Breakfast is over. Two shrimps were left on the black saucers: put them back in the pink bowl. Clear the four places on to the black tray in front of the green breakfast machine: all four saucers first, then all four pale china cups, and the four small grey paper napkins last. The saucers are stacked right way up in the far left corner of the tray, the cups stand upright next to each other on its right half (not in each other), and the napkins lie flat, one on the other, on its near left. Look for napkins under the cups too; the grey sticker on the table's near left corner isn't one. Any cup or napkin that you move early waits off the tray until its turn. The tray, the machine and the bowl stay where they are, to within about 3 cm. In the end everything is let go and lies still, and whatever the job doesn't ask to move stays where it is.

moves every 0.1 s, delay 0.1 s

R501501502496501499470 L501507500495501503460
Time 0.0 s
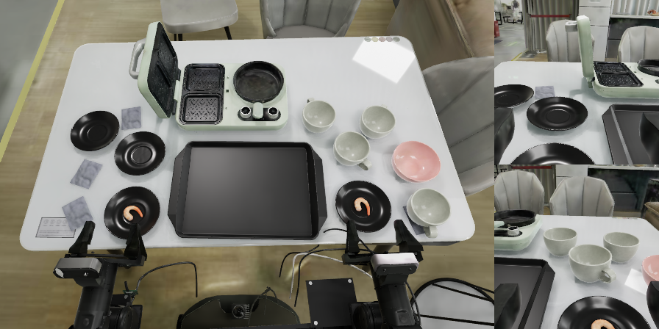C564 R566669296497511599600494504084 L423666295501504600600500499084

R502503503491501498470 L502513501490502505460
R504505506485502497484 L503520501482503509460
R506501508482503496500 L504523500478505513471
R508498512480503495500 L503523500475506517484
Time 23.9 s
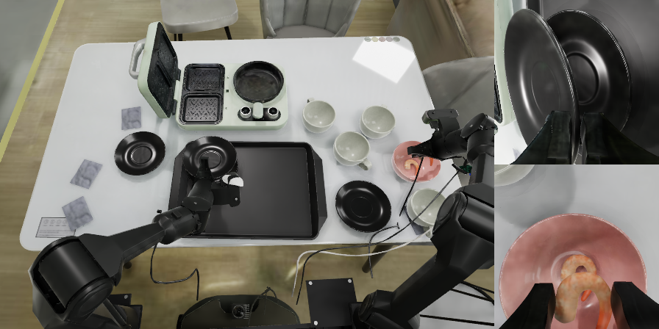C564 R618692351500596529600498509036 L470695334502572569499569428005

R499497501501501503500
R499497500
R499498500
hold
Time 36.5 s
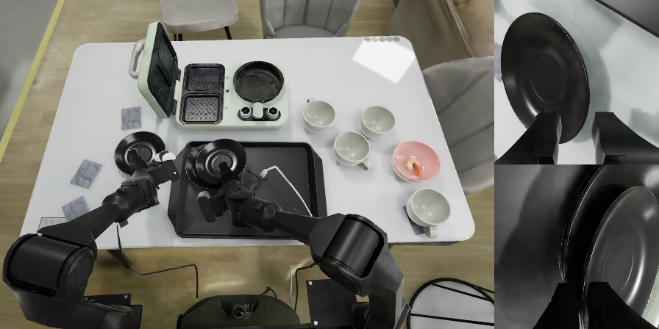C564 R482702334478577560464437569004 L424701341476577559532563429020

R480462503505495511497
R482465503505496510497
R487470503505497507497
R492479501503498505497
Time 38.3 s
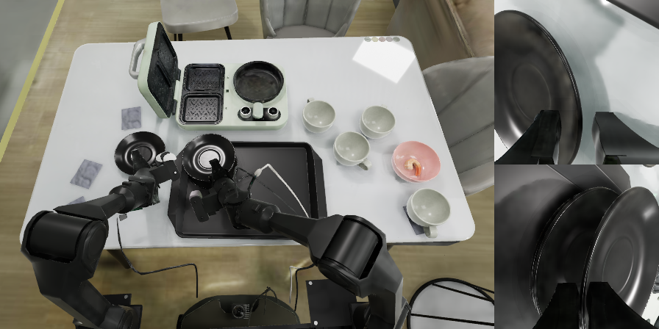C564 R474698335467571563468429563004 L422710346476578558531563429020

R505512499499502498497 L498502501
R505510499499501497497 L498502499
R505510499499501497497 L498502498
R506510499499502497497 L499502498
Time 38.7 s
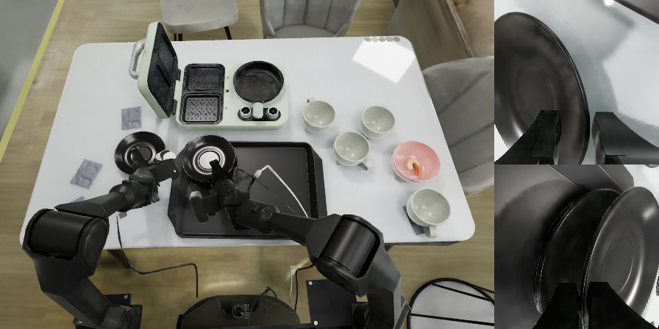C564 R474699335467571563469429563004 L422710347477577559531564429020

R506510499499502497497 L499502498
R505508500499502497497 L499502498
R504505500 L499502498
R503502500 L499502498
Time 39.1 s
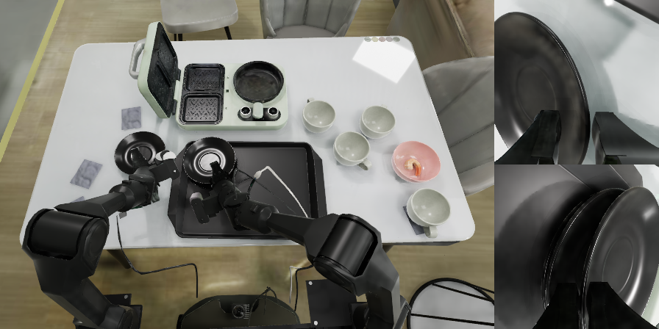C564 R474701334468572562468430564004 L422710347477577559531564429020

R503500501 L499502498
R502500501 L499502498
L499502498
L499502498
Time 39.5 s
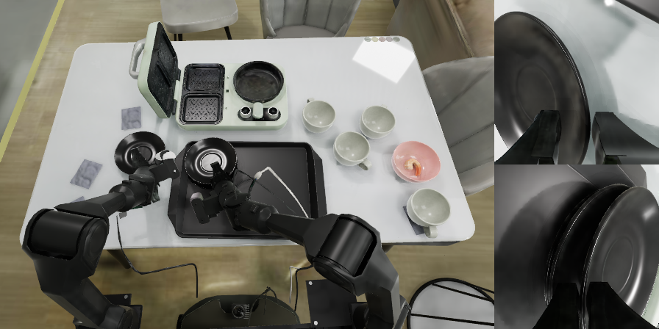C564 R475702334469572562468431565004 L422710347477577559531564430020

L499502498
L499502498
L499502498
R500499500500500500517 L499504498499499500480
R500499500500500500517 L499505498499499500480
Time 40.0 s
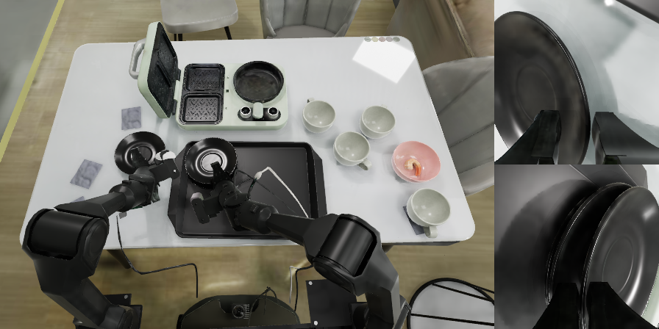C564 R475702334469572562468431565006 L422711347477577559531563429014

R504496492500500500511 L499502499500499501494
R508496483 L499502498500499500493
R511485479 L500503498500499500493
R512474481 L500503497
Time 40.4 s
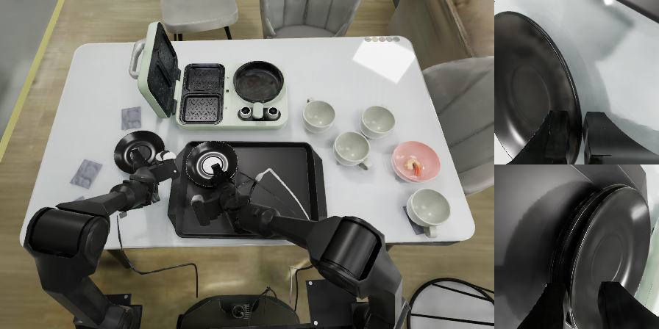C564 R476700332469572562467431564019 L422711347476577559531564429008

R519467493497505504500 L500497497
R527469502495509505500 L500491496
R540481519490516509500 L501481496
R551491533487521512500 L501472497
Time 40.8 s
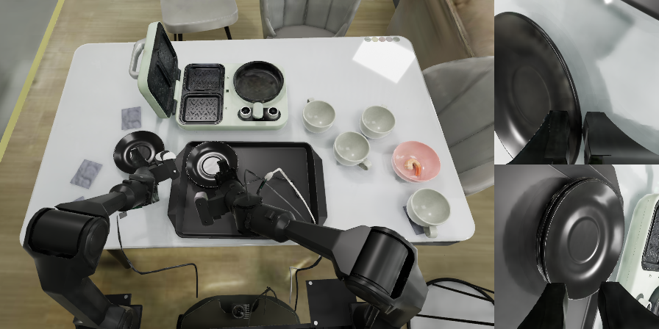C564 R481687330469571563476430567019 L421710347476578558531563429008

R556498541486524514500 L504462497500501500494
R553498542486524517500 L505454497
R548495542487523519500 L513452488501505500496
R546492543488524520500 L521451481503507500500
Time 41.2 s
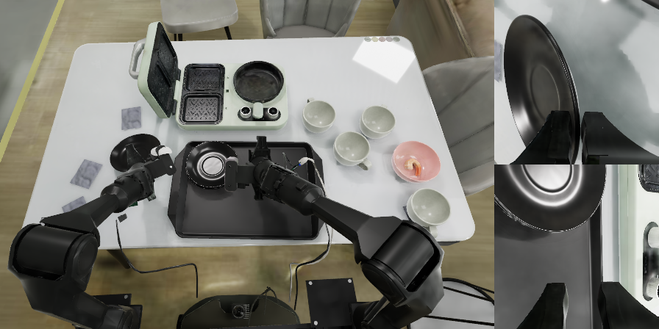C564 R499686342478578559502440580019 L421703345475579556533561428006

R547489543488525520500 L542460477505513500500
R548489543488525520500 L557473472506518500496
R549491543487525520500 L571480478506521500496
R549491544488525520500 L577480486507522500496
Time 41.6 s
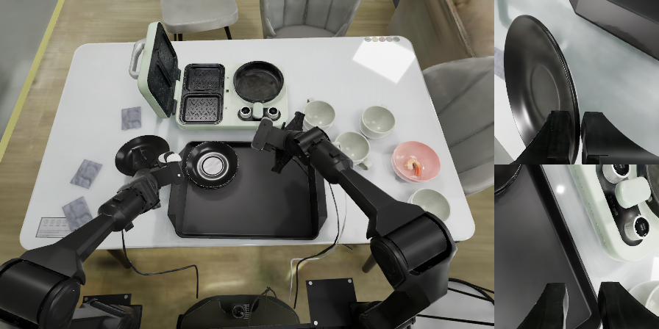C564 R517681355480582553536456582019 L430692337478578558527562426006

R548491547490526520500 L582475496509523499496
R548492549492526519500 L584472502511522498496
R539505545494522517500 L573482505509519498496
R530518540495519514500 L561495506507516500496
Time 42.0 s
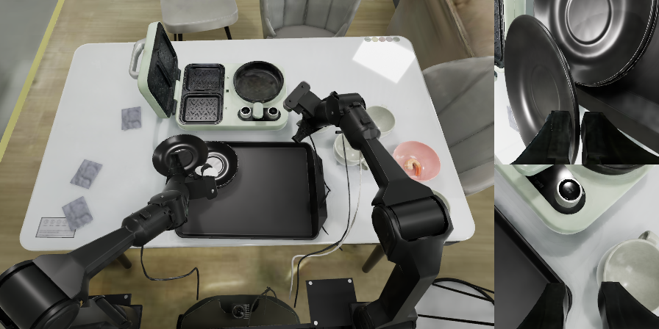C564 R536678371480586546567477571019 L458687332495574567509567426006

R516526528496513511500 L538508504504511501496
R507528518497509508500 L524513504503507501496
R501517512500505506500 L515505504503505500496
R498505510503504505500 L512498503503505499496
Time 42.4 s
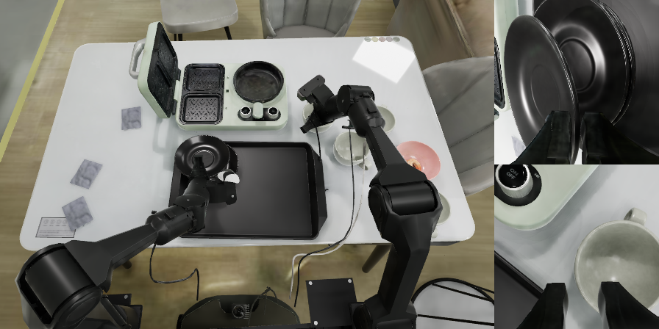C564 R543687378481589541576487563019 L468692333498574568502568426006

R497497510504503505500 L510493502503505499496
R497496510505503505500 L509492501503505499496
R498495510505503505500 L508492501503505499496
R498496510505503505500 L508492501503505500496
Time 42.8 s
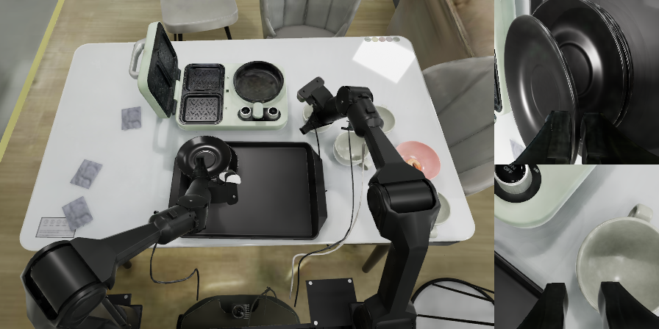C564 R543688378480589541577488563019 L468693333499573568502568427006

R499497508504503504500 L507492501502504499496
R499499505502502502500 L505493501
R500500502 L503494501
L502495501
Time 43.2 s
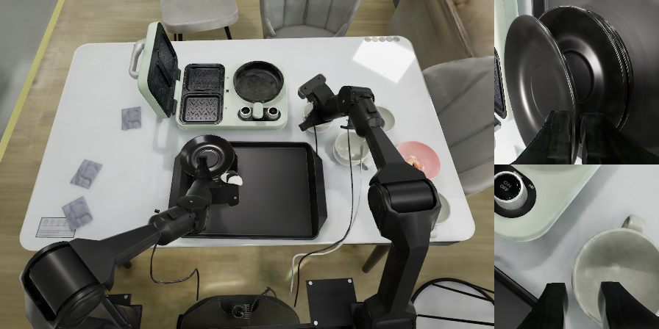C564 R543687380478587544578489561019 L470692333502573569500569427006

L501497501
L501498501
hold
hold
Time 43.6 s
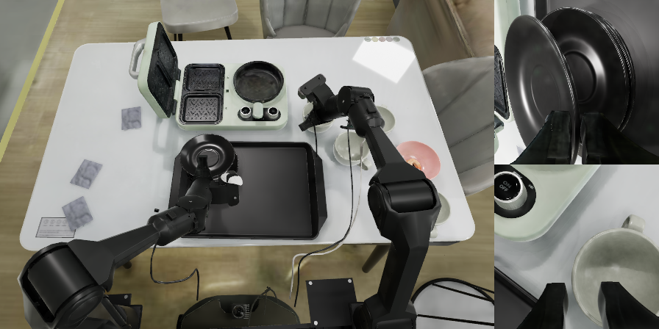C564 R543687380478587544578489561019 L470692334502572569499569428006

hold
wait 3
R497503504502500500510 L501502501502500500496
R494505509503500500510 L502504502504500500496
R492516511502500501505 L502509502505499500496
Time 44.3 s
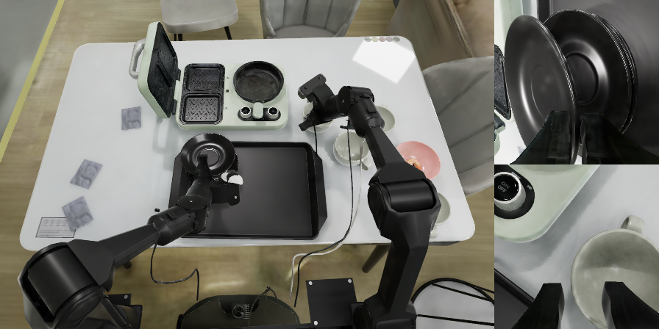C564 R543687381478587544579489561024 L470691334503572569500570428006

R491526511 L501517500504499501496
R492529507500500500500 L498523499
R493529503499499500500 L496523499500499502496
R494523499 L495520499499499503496
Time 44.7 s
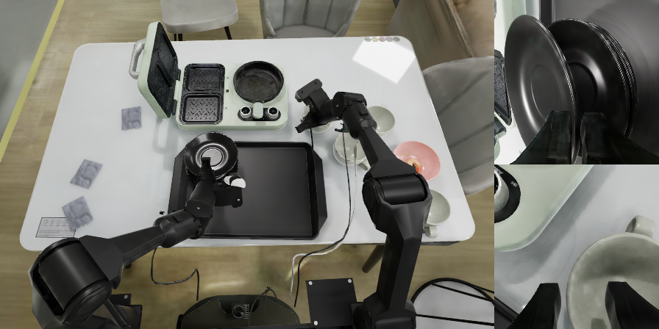C564 R542695384478586545580489559029 L472694334504568573501573432006

R496518498 L494516499499498503496
R496510499 L493511500500498503496
R496503499 L492507500500498503496
R496500499 L492505499501498503496
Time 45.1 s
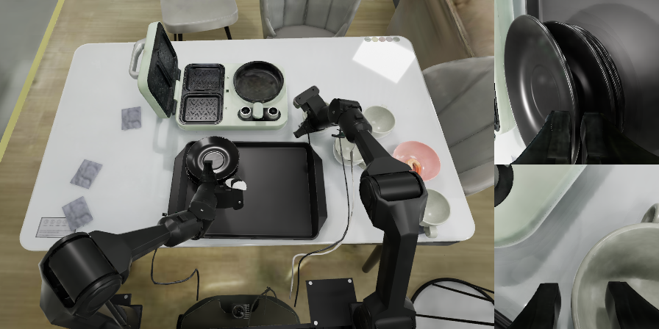C564 R541702384478587544580490559029 L473698334505569572501572431006

R496499499 L491505499501498503496
R496499499 L491505500501497503496
R496499498 L491504500500497503496
R497499499 L492503500500498503496
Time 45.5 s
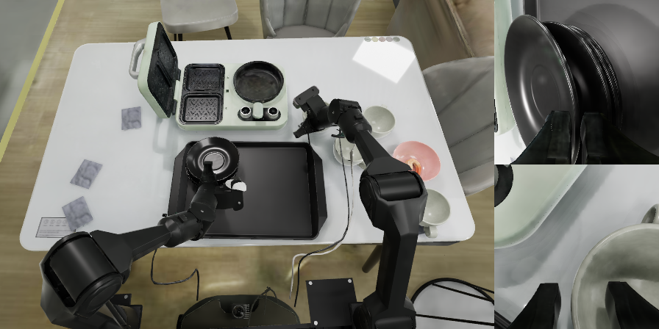C564 R541703384478587544580490559029 L473699334505569572500572431006

R498499499 L493501501501498503496
R499498500 L495501501
R500498500 L497500501
R500498500
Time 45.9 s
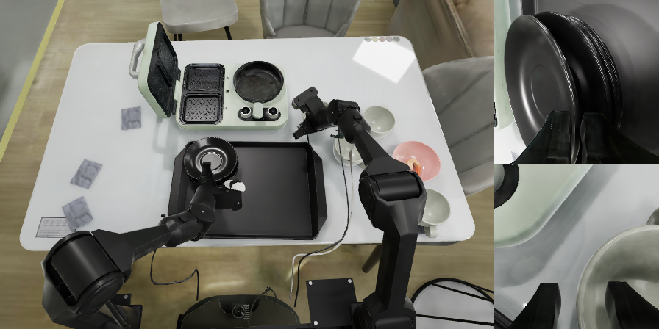C564 R541703383478587544579490560029 L471699334502569573500573431006

hold
hold
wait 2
R500499500500500500471 L500500500500500500516
R500499500500500500471 L500500500500500500516
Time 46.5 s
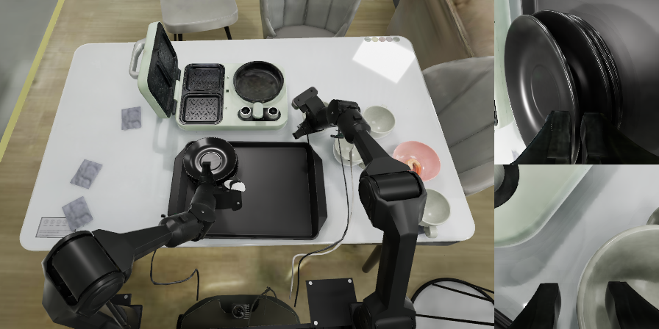C564 R541703383478587544579490560029 L471699334502569573500573431006

R500499500500500500486 L500495490500500500511
R500499500500500500492 L501492478
R500499500500500500492 L498479474498499498500
R500500500500500500492 L494467476498497498500
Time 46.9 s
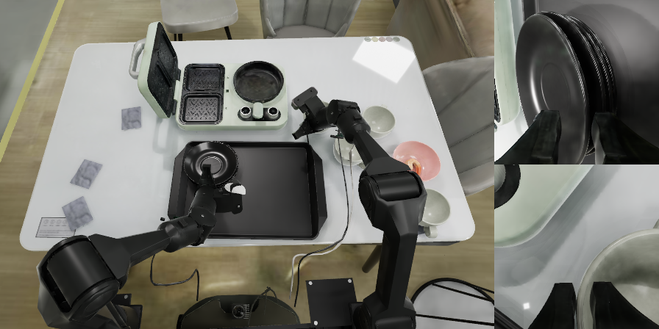C564 R540703383478587544579490560009 L472697331501568573500573432020

R500487500 L476469481496488494500
R500474500 L462479483493479490500
R497458496 L448494487492470485500
R495443494502498499492 L439507489490465483500
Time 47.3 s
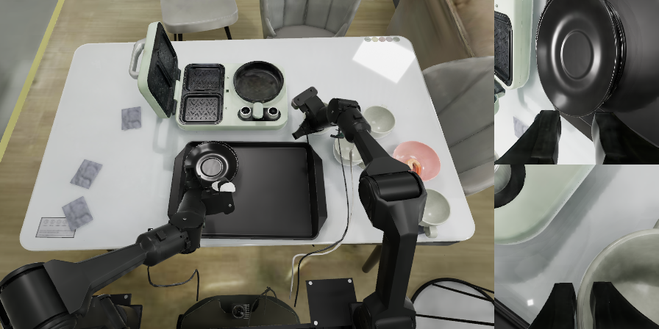C564 R540701382477588541579492560009 L463685325495570571517571431020

R487447483503495499492 L435514491490462481500
R478458471503492499492 L437516491490462480500
R467476456502489500492 L438515492491462479500
R460491447501486499492 L440515493492463479500
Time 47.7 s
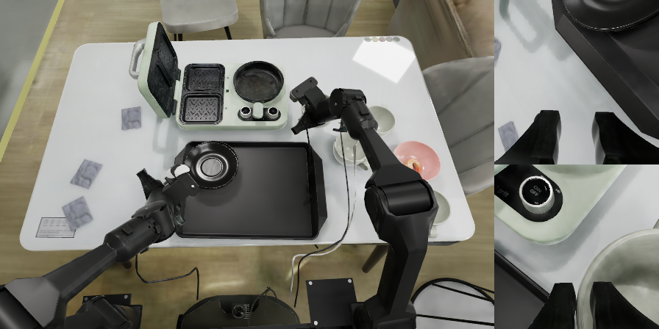C564 R535686375475588541576491564009 L440686322479579558559557443020

R453496446502484500492 L443515494492464480500
R448496450503484501492 L446514495493466480500
R442490461505485501492 L448511497495466480500
R438486470506485502492 L450508500497467480500
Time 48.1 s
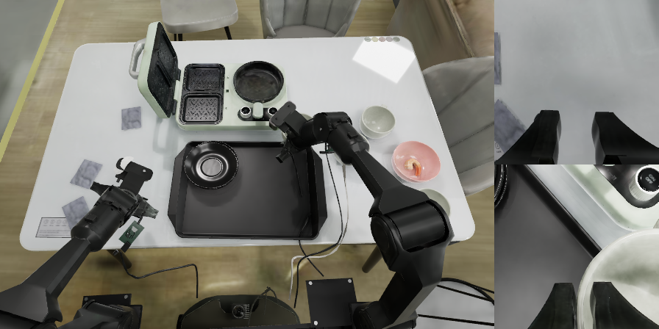C564 R520685355469588535563492577009 L417690316473589537589538474020

R446495484505489502492 L449506501497466481500
R457507495504493501492 L447506502497465481500
R474519503502497500492 L442506503498464481500
R486528507500499499492 L439507505499463482500
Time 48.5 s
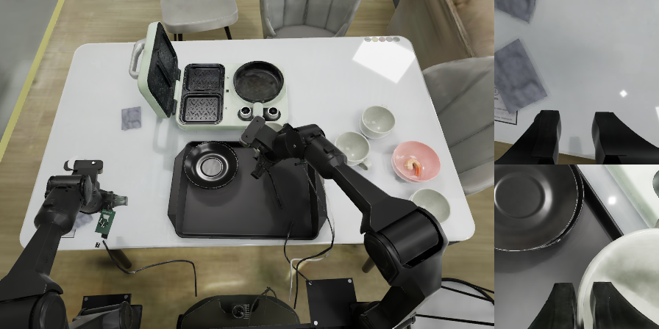C564 R504682346462586533552491585009 L401690313478595521598521507020

R494522508 L441516508500466485500
R498514507 L444526510500469487500
R499507506 L461534509500478490500
R499504506 L477537507500486493500
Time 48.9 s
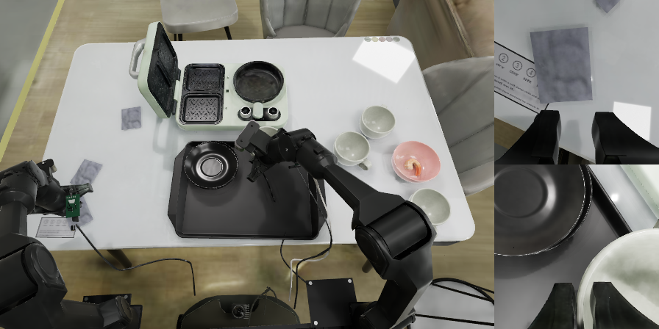C564 R501689346463587532552491585009 L380695311491599507589505546020

R499504506 L489526507502492497500
R499505506 L493514510504495500500
R499504505 L493507511506496501500
R499502504 L494505511506497501500
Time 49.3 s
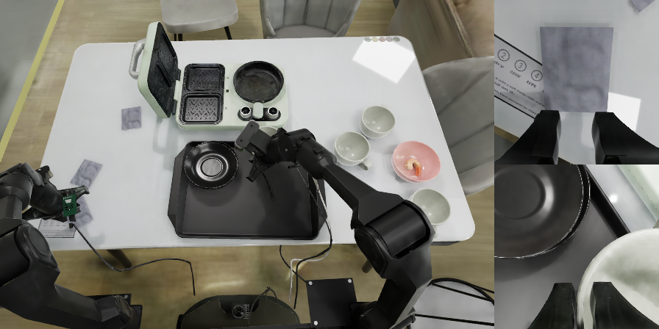C564 R501689347463587532552491585009 L378701310496600501586503552020

R500500502 L494505511506497501500
R500499502 L494505511506497501500
R500498502 L494504510505497501500
R499498501 L496502507504498501500
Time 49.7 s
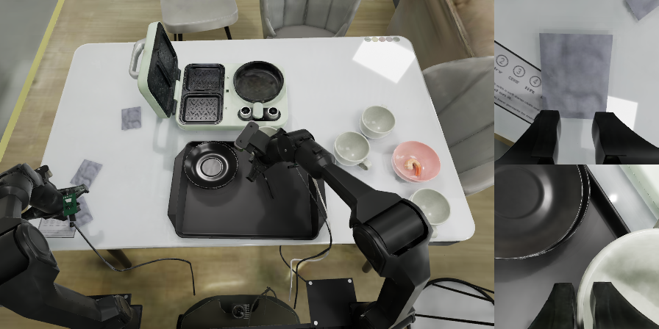C564 R501690348463587532552490585009 L377702312496600504585501553020

L498501504
hold
hold
hold
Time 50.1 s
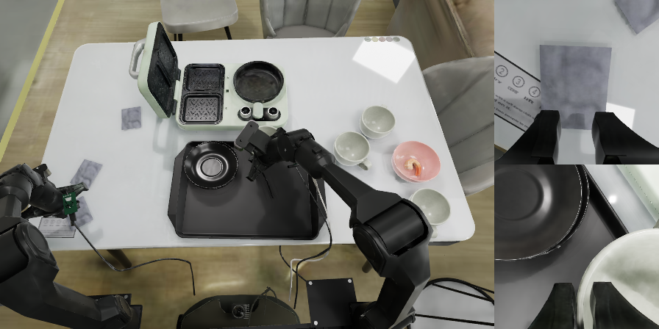C564 R500690348463587533552490585009 L376702313495600507584501554020

hold
R500506502501500500492
R499512505503500501492
R500523503501500500492
R501533498
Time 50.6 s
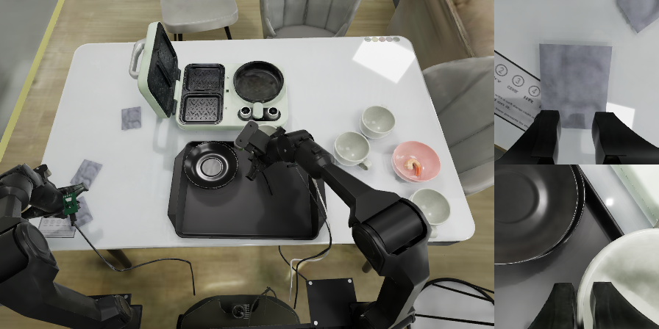C564 R500691349462586535551488585009 L376703313495600506584501554020

R501532495497500499492
R501527495497499499492
R500515497
R500507498
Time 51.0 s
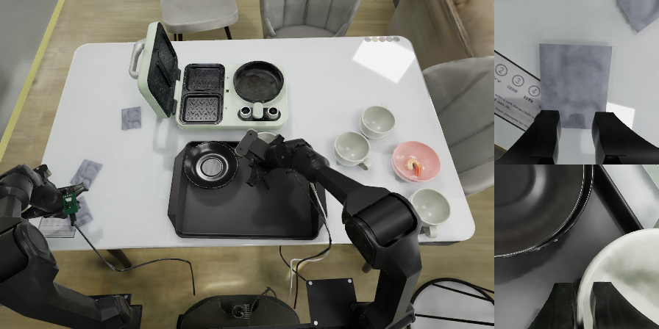C564 R501700349464587533551488586009 L376703313495600506584501554020

R500503497
R500502497
R500502496
R501502496
R501502497
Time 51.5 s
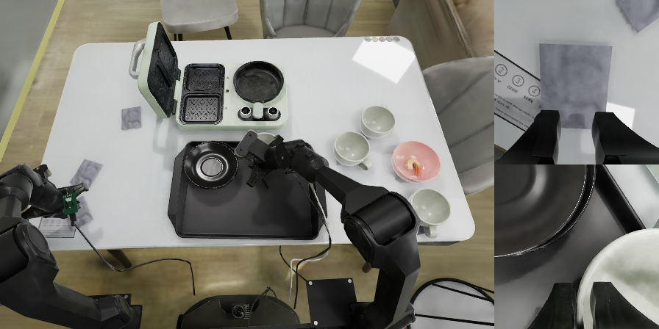C564 R500701349463587533550489586009 L376703313495600506584501554020

R500501498
hold
hold
hold
R500499500500501500522
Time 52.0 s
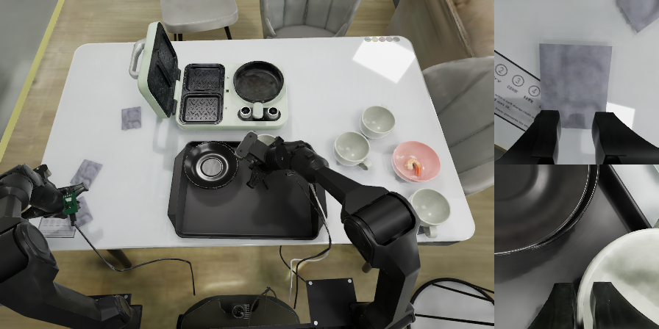C564 R501702348463587532550489586009 L376703313495600506584501554020

R500499500500501500522
R501499500500501500515
R501502498
R501490497
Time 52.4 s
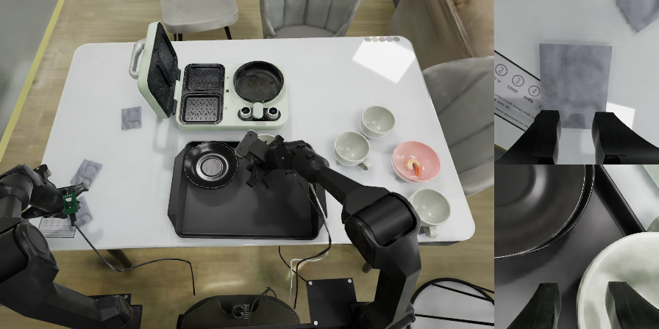C564 R500701349463586534551488585029 L376703313495600506584501554020

R501477497
R506463498498501500500
R512456500498503500500
R531466507498510499500
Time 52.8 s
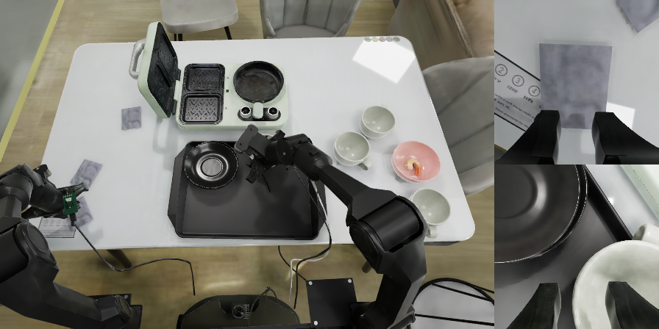C564 R500692349462586535552488585029 L376703313495600506584501554020

R550479515497517499500
R566491522497522499500
R574497525497525499500
R577499525498526499500
